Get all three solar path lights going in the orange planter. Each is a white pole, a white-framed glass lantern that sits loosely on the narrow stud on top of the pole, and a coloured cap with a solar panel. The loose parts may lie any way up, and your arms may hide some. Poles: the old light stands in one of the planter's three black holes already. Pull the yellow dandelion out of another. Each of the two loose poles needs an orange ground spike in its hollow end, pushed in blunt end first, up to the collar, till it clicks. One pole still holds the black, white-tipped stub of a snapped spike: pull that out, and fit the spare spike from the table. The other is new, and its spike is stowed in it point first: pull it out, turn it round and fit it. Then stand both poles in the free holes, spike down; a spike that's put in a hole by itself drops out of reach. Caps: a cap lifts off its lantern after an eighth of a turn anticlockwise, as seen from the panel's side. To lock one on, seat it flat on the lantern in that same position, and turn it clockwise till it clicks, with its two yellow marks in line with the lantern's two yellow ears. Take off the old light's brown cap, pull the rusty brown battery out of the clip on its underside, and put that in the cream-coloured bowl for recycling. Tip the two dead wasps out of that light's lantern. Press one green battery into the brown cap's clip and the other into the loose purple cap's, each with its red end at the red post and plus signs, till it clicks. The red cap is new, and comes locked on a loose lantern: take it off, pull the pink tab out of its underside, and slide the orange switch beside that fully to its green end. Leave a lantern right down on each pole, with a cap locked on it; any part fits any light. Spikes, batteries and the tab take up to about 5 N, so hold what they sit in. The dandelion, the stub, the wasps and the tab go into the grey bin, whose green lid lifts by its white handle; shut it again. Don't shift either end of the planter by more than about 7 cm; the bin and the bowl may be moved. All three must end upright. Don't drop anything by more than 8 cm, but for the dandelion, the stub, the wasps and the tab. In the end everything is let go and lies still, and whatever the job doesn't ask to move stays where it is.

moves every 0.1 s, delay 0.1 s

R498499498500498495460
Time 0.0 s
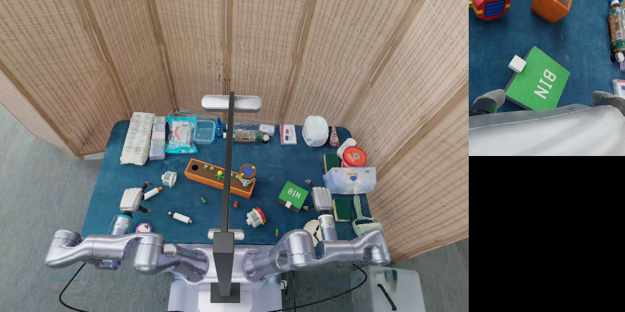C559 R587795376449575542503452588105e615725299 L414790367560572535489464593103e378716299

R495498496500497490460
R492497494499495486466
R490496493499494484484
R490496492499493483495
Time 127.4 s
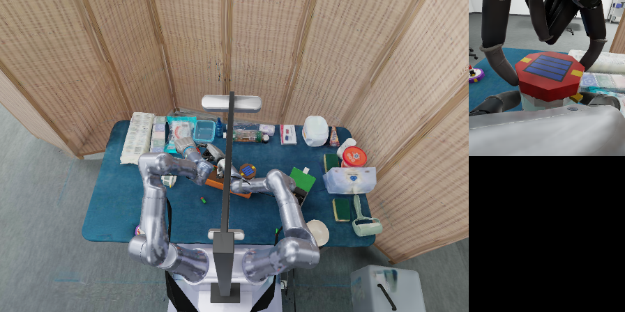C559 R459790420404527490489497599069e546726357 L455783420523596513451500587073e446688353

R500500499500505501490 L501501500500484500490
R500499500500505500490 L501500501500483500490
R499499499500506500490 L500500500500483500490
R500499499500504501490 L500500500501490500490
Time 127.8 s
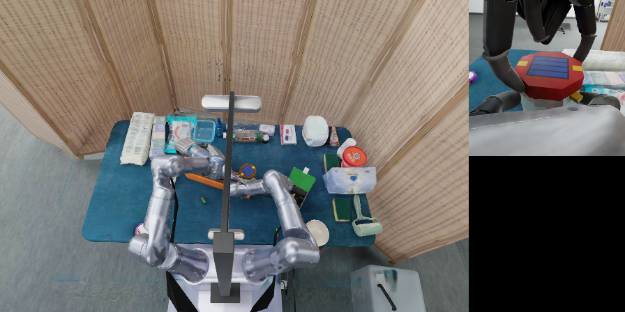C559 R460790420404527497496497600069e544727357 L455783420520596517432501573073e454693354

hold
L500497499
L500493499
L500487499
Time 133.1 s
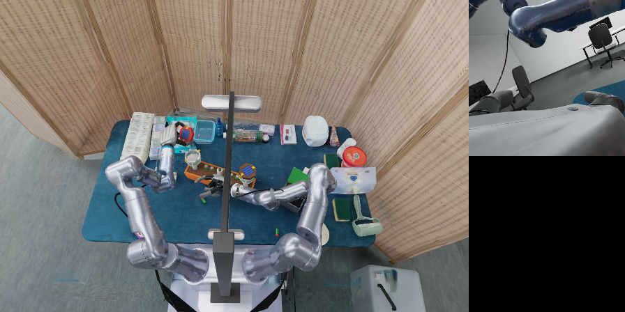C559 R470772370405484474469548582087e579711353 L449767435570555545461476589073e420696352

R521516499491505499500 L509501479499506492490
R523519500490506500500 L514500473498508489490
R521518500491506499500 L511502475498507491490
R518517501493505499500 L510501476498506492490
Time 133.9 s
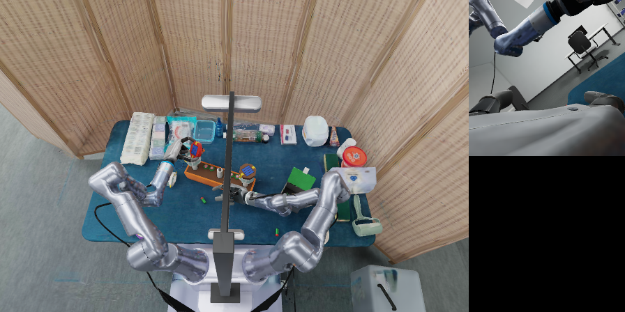C559 R486785370402481493482566573087e590716346 L461767414591534525477489597073e408699347

R513517501496504499500 L513509470496506491490
R512516501496503499500 L512513471496506491490
R511515501496503499500 L512517471496506490490
R510513501497503499500 L509517476496505493490
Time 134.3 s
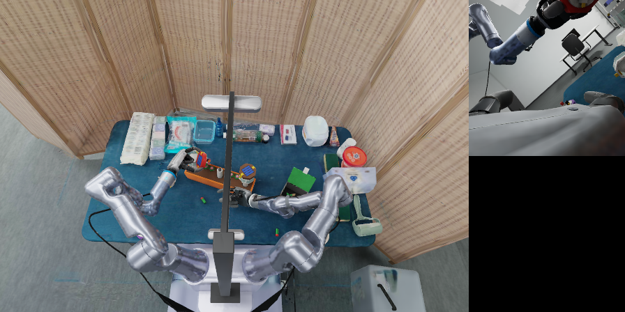C559 R490791371402482498486570570087e592719344 L467771402597522514487497599073e403705345

R509513500497503499500 L509519477497504493490
R509513500497503499500 L510522475497504492490e490533494
R507511500498502499500 L506520480497503494490e492526494
R507510500498502499500 L506519483497503494490
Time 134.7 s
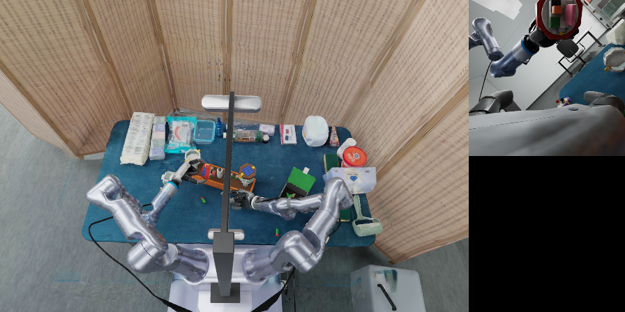C559 R494795371402483503489573568087e593721343 L472778392599512506494502600073e400716344

R507510501498502499500 L508522480497504494490
R507509501 L508527477496504494490
R506508500498502500500 L507525480497503494490
R505507500 L506522482497503495490
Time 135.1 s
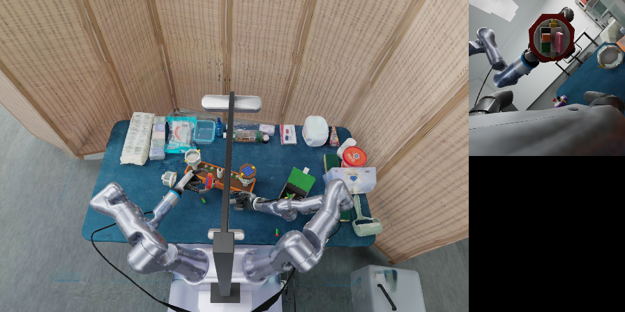C559 R496798371401484505491574567087e594722342 L475785385600503501499506600073e400725342

R505507500498501499500 L505520484497503496490
R505507500 L504517486498502496490
R505507500498502499500 L504515487499502497490
R504505500 L502509493
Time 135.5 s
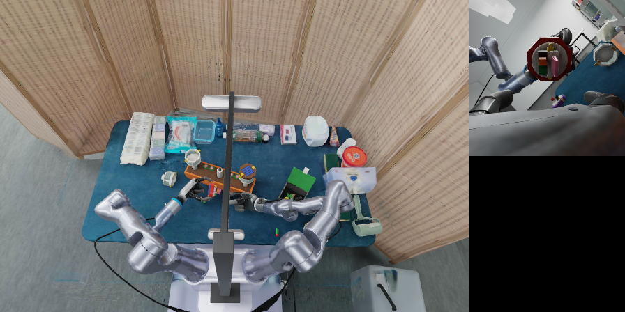C559 R498800371402484507493575565087e595723341 L477793379600496496504509599073e401735340

R502503500 L501507495499500498490
R501502500 L502507494499500498490
R501502500 L502506494
L501505495499501499490
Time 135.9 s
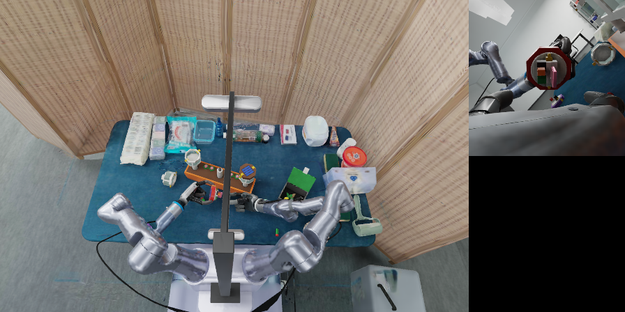C559 R498801371402484509494576565087e595723341 L479796376600493495506510599073e401739338

L500505495
L500505496
L500504497499500499490
L501505496499501498490
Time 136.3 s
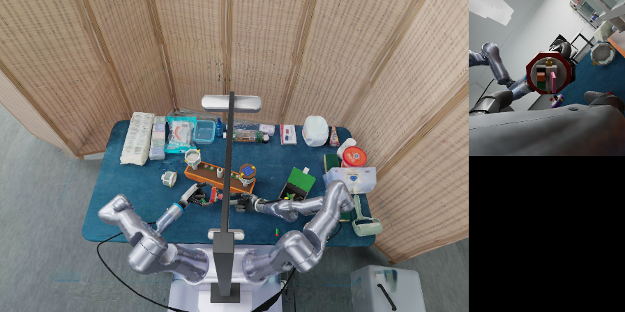C559 R498801371402485509494576565088e595723341 L479798375599492494507511599073e402741338

L501506495
L501506494499500499490
L500504496
L500502498
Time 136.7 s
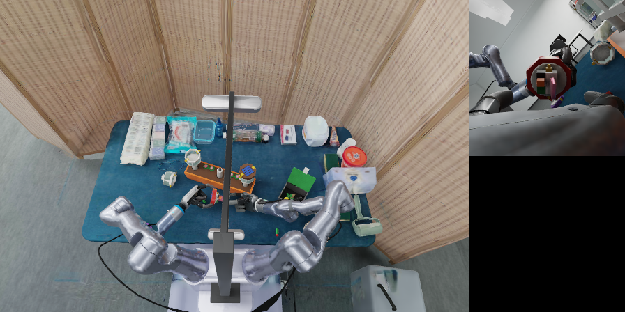C559 R499801371402485509494576564088e595723341 L480799373599490493508512599073e402743337

hold
hold
R500500500500500500460
R500500500500500500460
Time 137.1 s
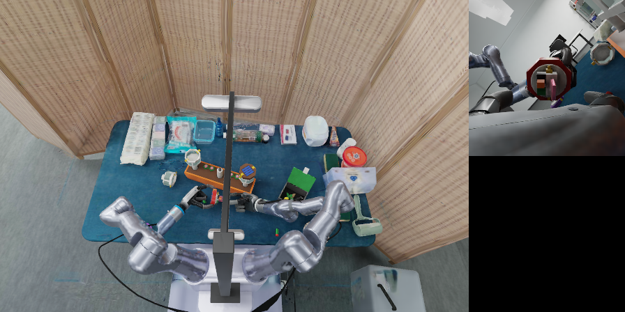C559 R499801371402485509494576564079e595723341 L480800373599490493508512599073e402743337

R500500500500500500460
R500500500500500500476
R500500500500500500489
hold
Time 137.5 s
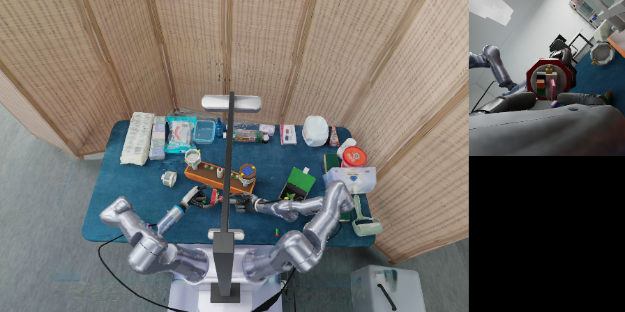C559 R499801371402485509494576564026e595723341 L480800373599490493508512599073e402743337

hold
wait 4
R496497506
R492495513499499500500
R488493515498498500500
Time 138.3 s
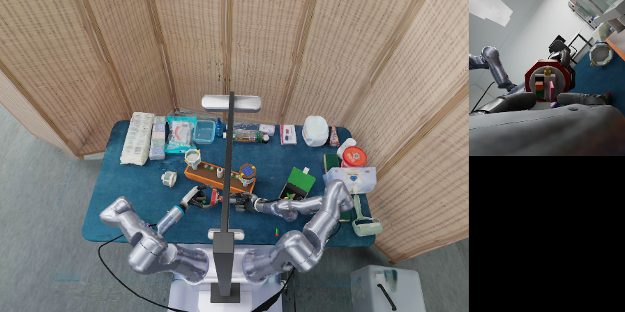C559 R498801373402485509494577564026e594722343 L480800373599490493508512599073e402743337

R487493514
R485494507
R485496502
R490498500
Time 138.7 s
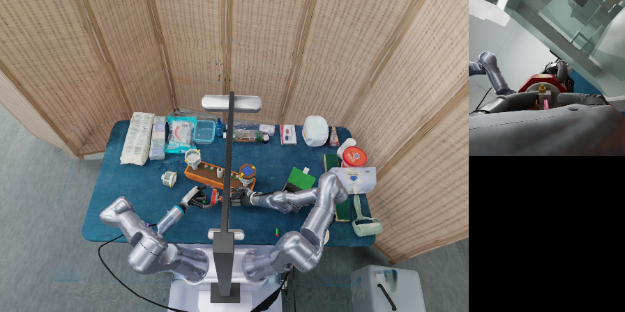C559 R493799378401485508494578563026e588719347 L480800373599490493508512599073e402743337

R494500498
R495502497
R495503494
R497503493
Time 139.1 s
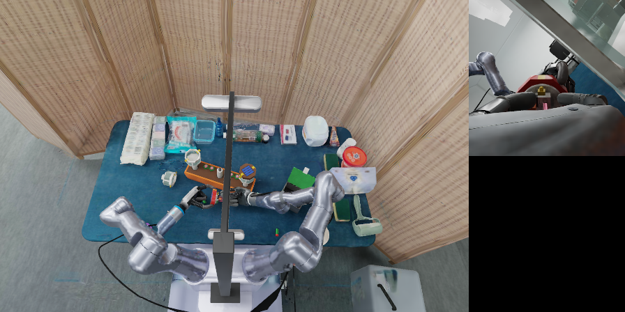C559 R491799377401485509494578563026e586719349 L480800373599490493508512599073e402743337

R498503493
R498504493
R498504492
R498504492
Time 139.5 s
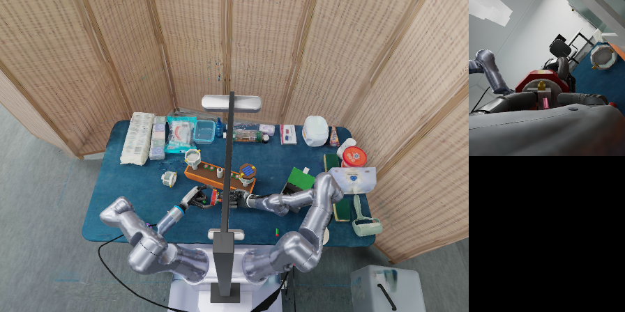C559 R490801376402485509494578563026e586721349 L480800372599490493508512599073e402743337

R498502494
R499500496
R499500497
R499500497
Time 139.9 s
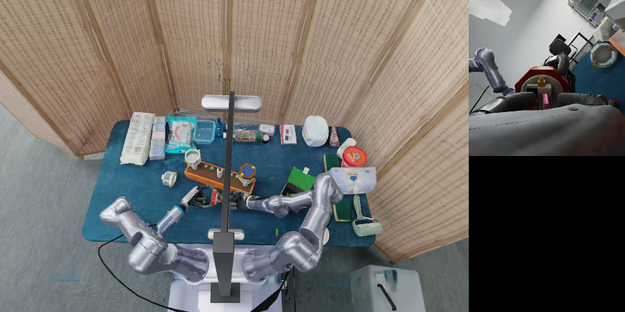C559 R490802374402485509494577563026e586723348 L480800372599490493508512599073e402744337

R499500497
R499500497
R499500497
R499500497
R499500497
R499500497
R499500498
R499500498
R499500498
R499500498
R499500498
R499500498
R499500498
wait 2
R502501497499500501476
R504503495499500501476
R505504499
R504503501 L498499502
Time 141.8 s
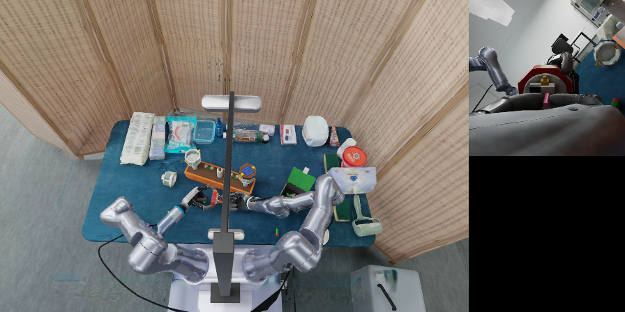C559 R490801373402484508492578563005e587723347 L480800372599490492509513599073e402744337

R503503501 L498499502
R503503501 L498499502
R508504501 L498499502
R512505501 L498499502
R514505501 L498499503
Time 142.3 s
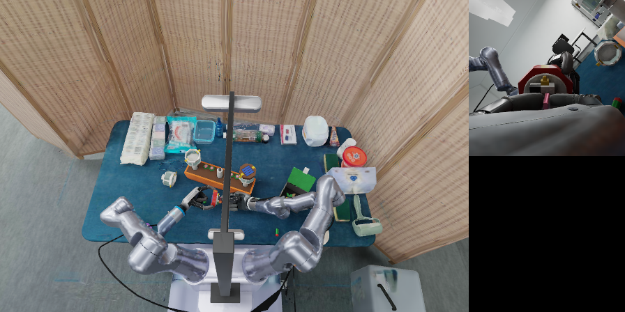C559 R491802373402483508492578563005e588724346 L481800372599490492509513599073e402744337

R512504501 L498499502
R509502503
R508500507 L501505497
R508500507 L501505497
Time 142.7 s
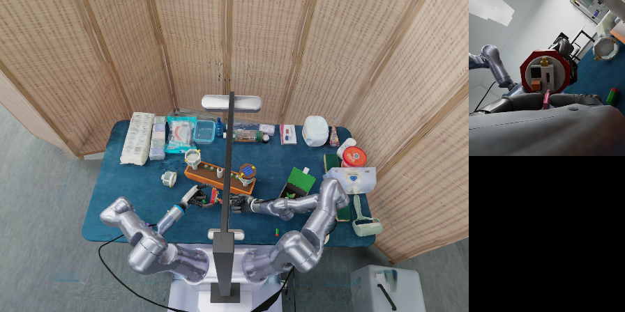C559 R494803370402484507492579561005e591724344 L480799373599488494507511599073e402744337

R509500507 L500505496
R509500507 L501505496
R509500508 L501505496
R506500508 L501505496
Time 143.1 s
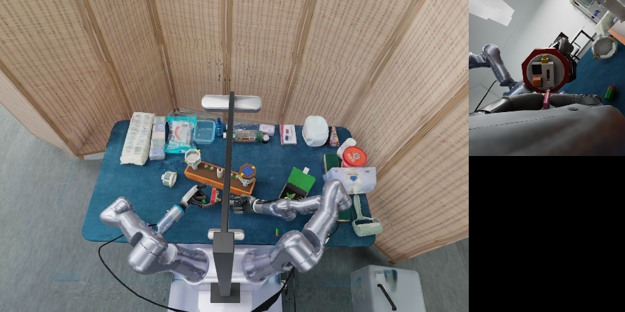C559 R497804370402484507492579561005e593724343 L480799373599488494507511599073e402744337

R504499509 L501505496
R503499509 L501505496
R503499509 L500504497
R503499509 L500502498
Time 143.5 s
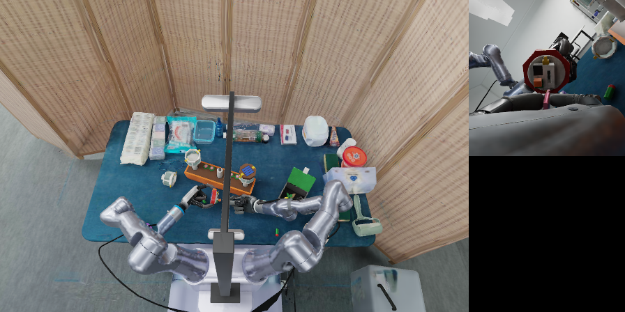C559 R497804370402484507492579561005e594724342 L480799373599489494508512599073e402744337

R503499509
R503499509
R502499506
R501500504
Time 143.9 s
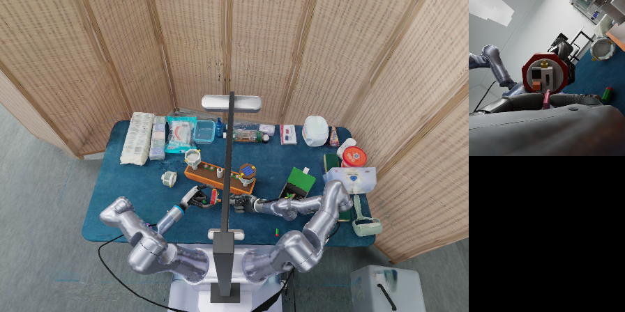C559 R498804371402484508492578562005e594724342 L480799373599489494508512599073e402743337

R501500502
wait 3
R512499503500502497499
R524499506500503493499
R532500507499504489499
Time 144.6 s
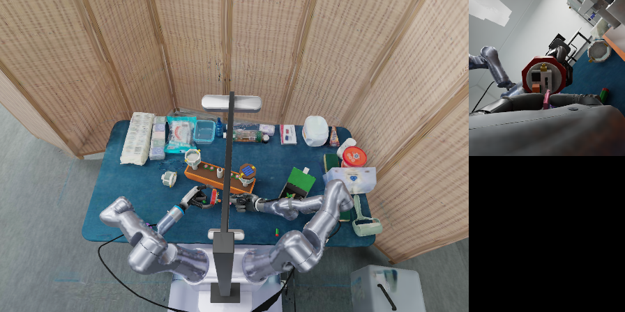C559 R501803373401487510496578562005e594721342 L480800373599490493508512599073e402743337

R534500506499504488499
R536500506499504488499
R537500506499504488499
R536499506499504488499
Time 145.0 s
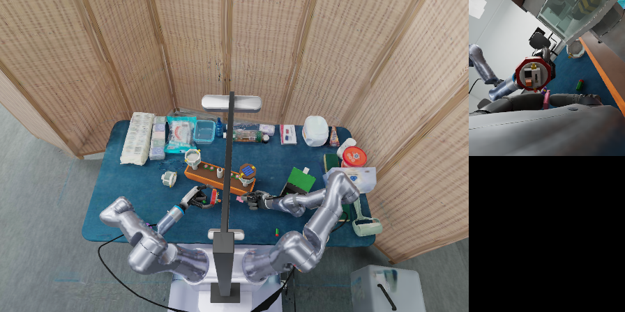C559 R515803375401503516512578561005e593708344 L480800373599490493508512599073e402743337

R536499505499504488499
R523500503499502493499
R524501504499502492499
R530501505499503490499
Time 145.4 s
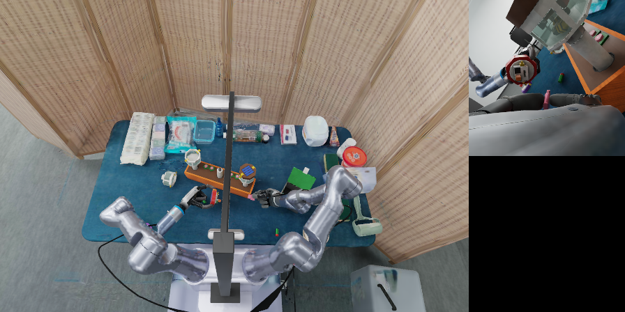C559 R527803377403517520526576559005e590697344 L480800373599490493508512599073e402743337

R534500507499504488499
R533502505499505487499
R534502505499505487499
R530502504499504489499
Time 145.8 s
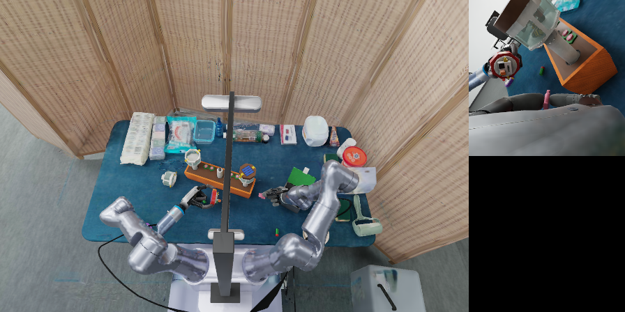C559 R540803380409533525541572556005e583689345 L480800373599490493508512599073e402743337

R530503505499504487499
R533505506499505484499
R525504506499504489499
R524506505499504488499
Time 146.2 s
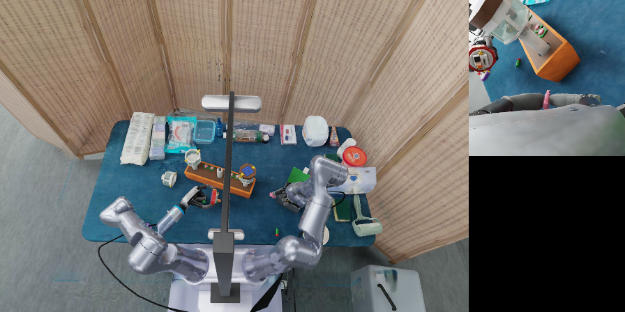C559 R552805382418549529557563552005e573685347 L480800373599490493508512599073e402743337

R529508505499506485499
R531508506499506483499
R529508506499505484499
R525507505499505484499
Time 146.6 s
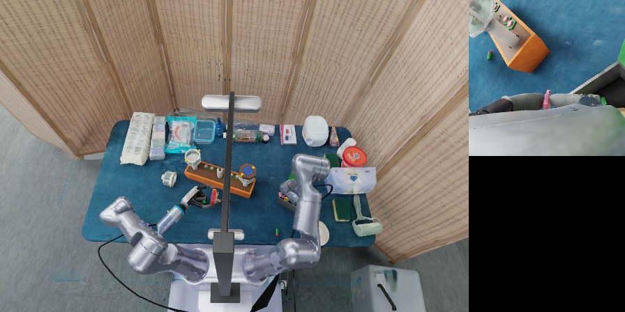C559 R562808384430564533571553547005e563685350 L480800373599490493508512599073e402743337

R523507504499506484499
R519507505499506485499
R517506504499505486499
R510503503500503492499
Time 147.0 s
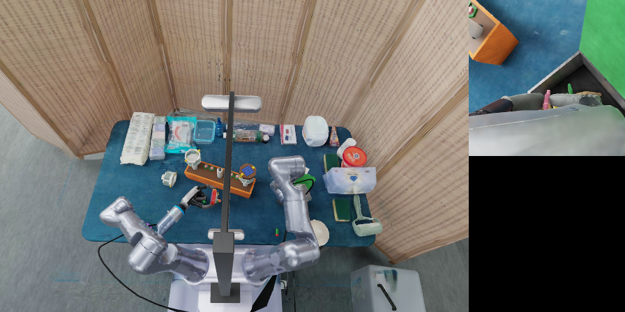C559 R571811385451579536585535540005e545691354 L480800373599490493508512599073e402743337

R508503502500503493499
R509504502500503490499
R505502503500503493499
R503502502500502495499
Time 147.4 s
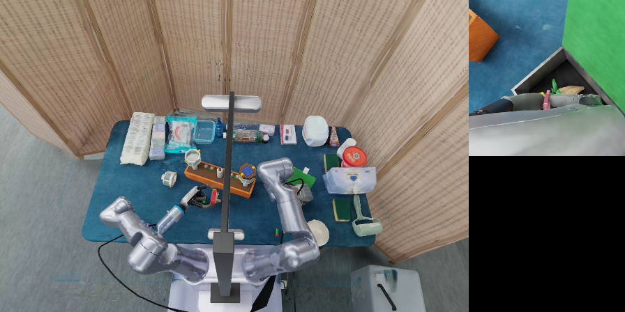C559 R575813386462585537590525536005e538696354 L480800373599490493508512599073e402743337

R505502502501503494499
R505503501500502493499
R505503502499502493499
R505503502500503493499
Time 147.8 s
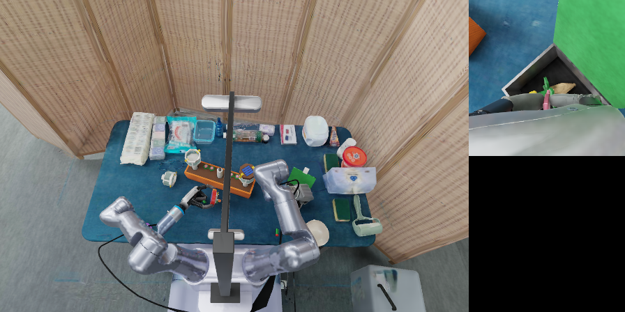C559 R577814386471588537593517534005e535700354 L480800373599490493508512599073e402743337

R505504501500504493499
R503503500500502495499
hold
hold
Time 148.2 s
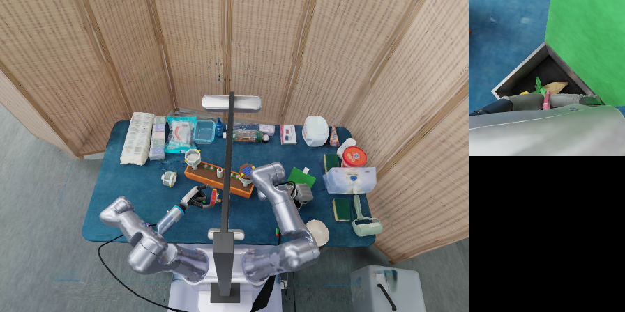C559 R578815387479590538595510531005e533705355 L480800373599490493508512599073e402743337

hold
hold
R500499500500500500540
R500499500500500500540
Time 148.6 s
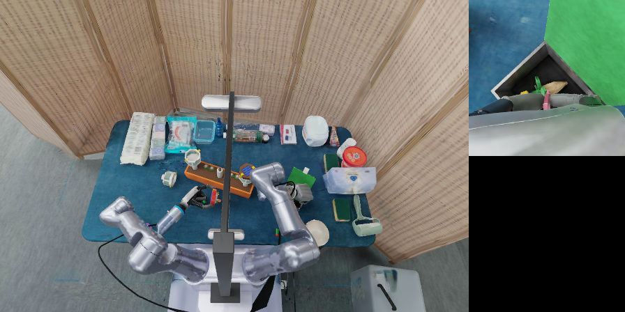C559 R578815387479590538595509531005e533705355 L480800373599490493508512599073e402743337

R500500500500500500540
R500500499500500500540
R500500499500500500540
R500500499499500500532
